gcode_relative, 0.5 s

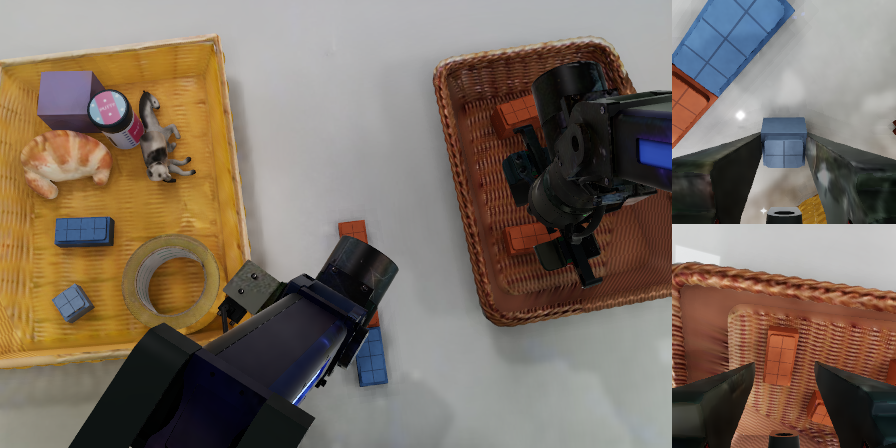R 344 -275 80, -1 2 -100, 100 5 -1, 47. L 292 -7 18, 11 10 -99, -61 79 1, 31. Camera 210 -22 802, 25 -6 -97, -24 -97 0

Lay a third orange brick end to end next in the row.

T1 G91 G1 X-1.6 Y-11.7 Z-10.7 A-0.3 B-0.2 C-4.6 S47.0
T2 G91 G1 X0.2 Y0.1 Z0.2 A0.0 B0.0 C0.0 S0.0
